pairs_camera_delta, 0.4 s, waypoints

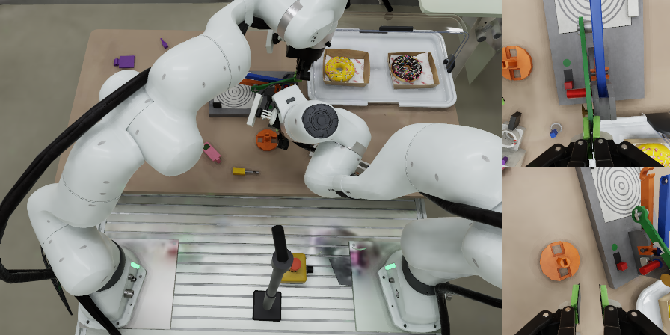R 88 -119 1110, -14 -9 99, 28 -96 -5, 27. L 136 -260 1140, -11 39 91, 5 -92 40, 6. Camera 1051, 0 -42 -91

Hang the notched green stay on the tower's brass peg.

R: position x=+0 y=+0 z=+0 grip=-1 | L: position x=+1 y=+1 z=-1 rotation rx=+0.0 ry=+0.2 rz=+0.0 grip=+15
